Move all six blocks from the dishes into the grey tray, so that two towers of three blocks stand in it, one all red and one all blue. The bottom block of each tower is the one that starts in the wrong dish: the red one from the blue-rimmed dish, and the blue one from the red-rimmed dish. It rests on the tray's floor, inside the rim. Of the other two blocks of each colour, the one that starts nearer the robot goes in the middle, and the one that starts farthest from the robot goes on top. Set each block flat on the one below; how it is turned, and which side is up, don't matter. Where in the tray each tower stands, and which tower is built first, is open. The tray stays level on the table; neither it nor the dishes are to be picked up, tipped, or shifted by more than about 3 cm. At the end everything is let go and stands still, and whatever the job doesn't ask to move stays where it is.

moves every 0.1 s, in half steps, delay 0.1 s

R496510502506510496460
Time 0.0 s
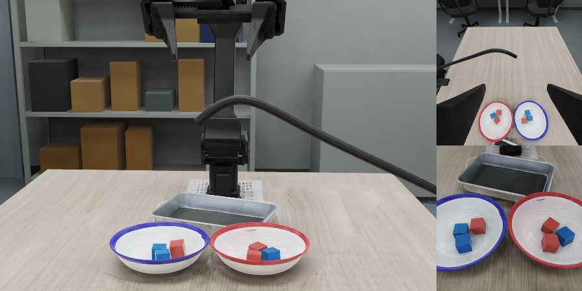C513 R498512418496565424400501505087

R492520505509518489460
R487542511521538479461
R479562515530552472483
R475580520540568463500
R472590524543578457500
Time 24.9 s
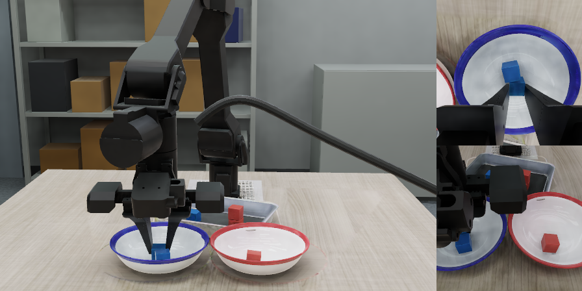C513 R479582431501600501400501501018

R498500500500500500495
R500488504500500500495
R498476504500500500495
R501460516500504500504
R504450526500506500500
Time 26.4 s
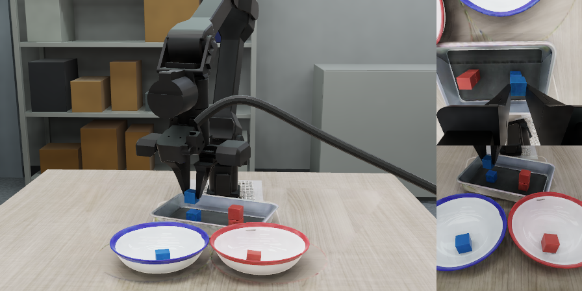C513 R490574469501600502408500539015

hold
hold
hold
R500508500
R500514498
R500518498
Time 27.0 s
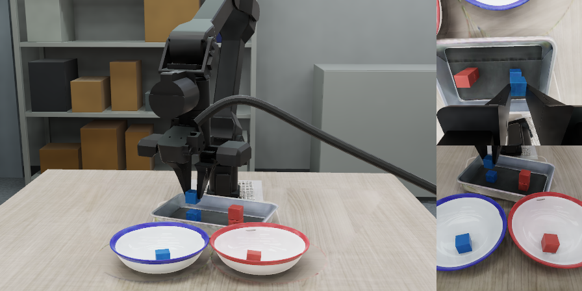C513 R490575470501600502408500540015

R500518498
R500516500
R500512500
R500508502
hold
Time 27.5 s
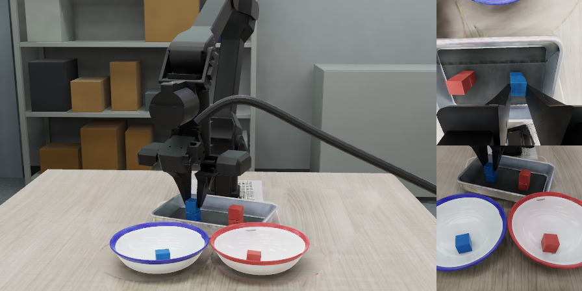C513 R490579470501600502408500540015

hold
hold
R498500500502500500518
R500502502502500498518
R500492500500500498512
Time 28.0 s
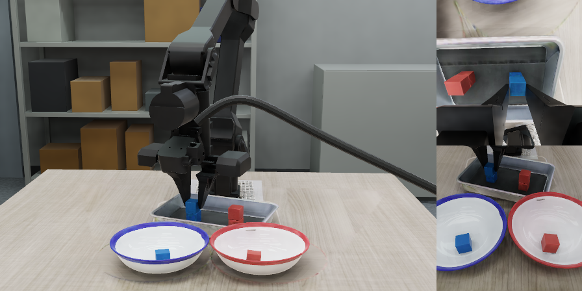C513 R490579470501600502408500540028

R500482500
R498468494500498500500
R497460488498494500500
R489464449494480500500
R480474415492468501500
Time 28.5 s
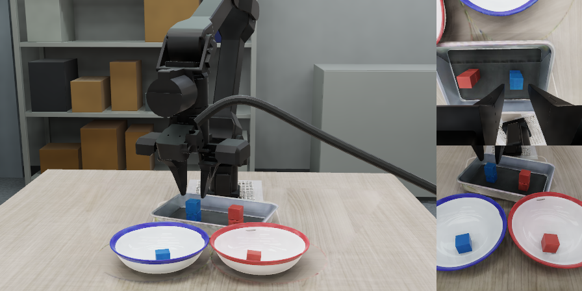C513 R489573467501600502407501538033

R474490381490454501500
R471502366488448501500
R471508362488448501500
R471508366488450503500
R477508401492462501500
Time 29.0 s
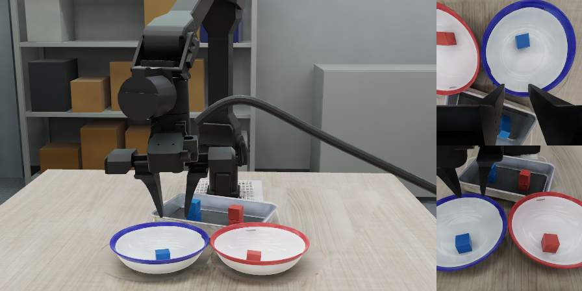C513 R484572441503600494400503503033

R485506429494472500500
R492504466498488500500
R497502490
hold
hold
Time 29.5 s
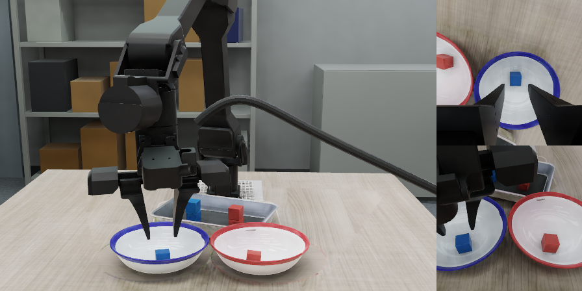C513 R481574425504599490402502482033

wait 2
R500512498498500498500
R502524498
R500528498
R500524498
R500520498
R502518496
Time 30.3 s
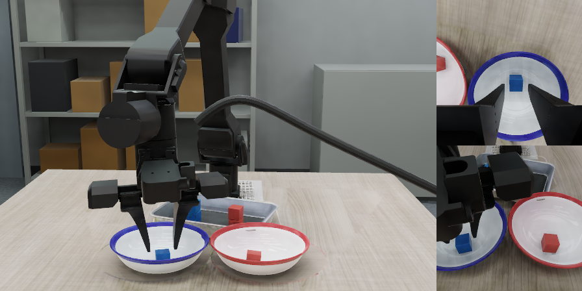C513 R481579425505599489402503482033

R500516498
R500514498
R500508500
hold
hold
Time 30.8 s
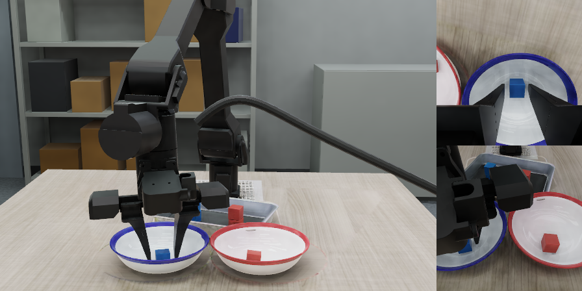C513 R481582425505599489402503482033

hold
R500500500500500500477
R502500500500498498477
R500500500500500500490
R498500500500500500495
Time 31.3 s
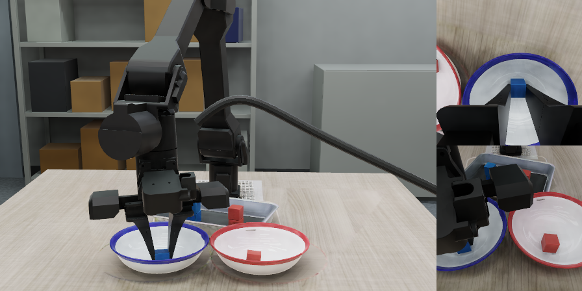C513 R481582425505599489402503482016

R500486500500500500495
R500472500500500500495
R503452510500504500504
R503442522502508500500
R512448559504522500500
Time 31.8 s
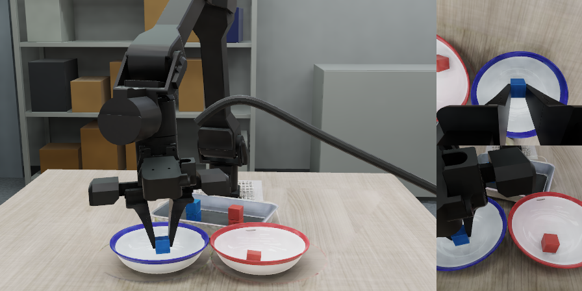C513 R481576426505599489401504484016

R518460591508534499500
R524484619512546499500
R527498633512550499500
R527508633512550499500
R524508623512546501500
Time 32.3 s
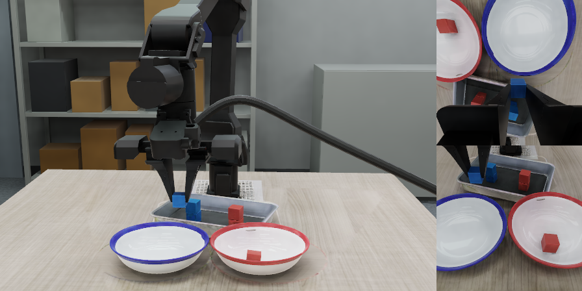C513 R486569448503600496401503514016

R518506589510534501500
R512504563506524500500
R506500530502512500500
R503500510
hold
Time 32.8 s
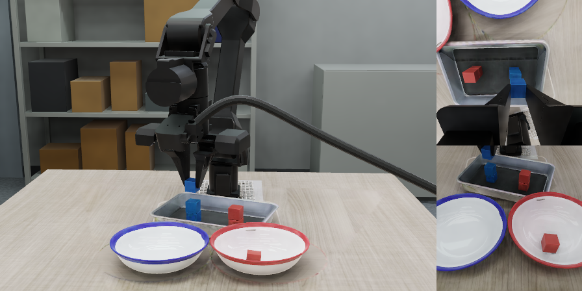C513 R490570469502600502408500540016

hold
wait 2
R498506500
R498514498
R500518500
R500518500
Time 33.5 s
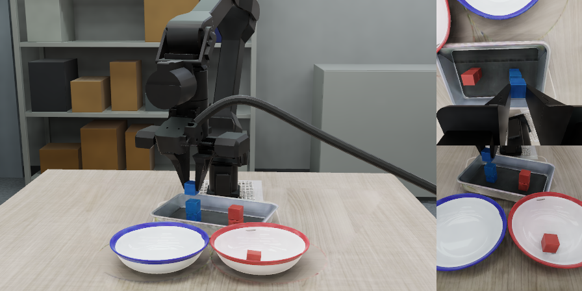C513 R490571468501600502409500540016

R500516502
R500514502
R500506502
hold
hold
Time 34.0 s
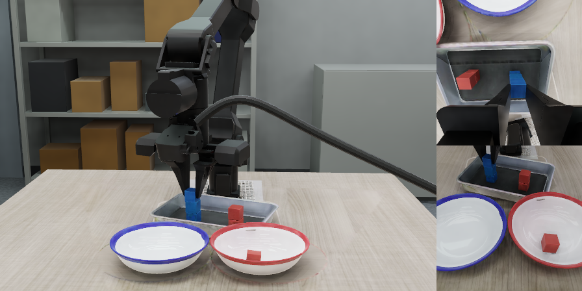C513 R490574469501600502408500540016

hold
R500500500500500500518
R500500498500500500518
R500494498500500500512
R500486500
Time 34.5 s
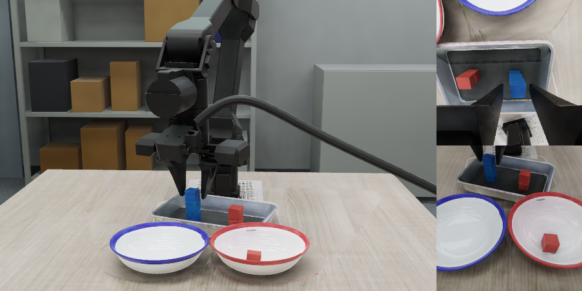C513 R490574469501600502408500540034

R502478498
R505470492498498500500
R520472463494492502500
R532478438494486504500
R546490411492480507500
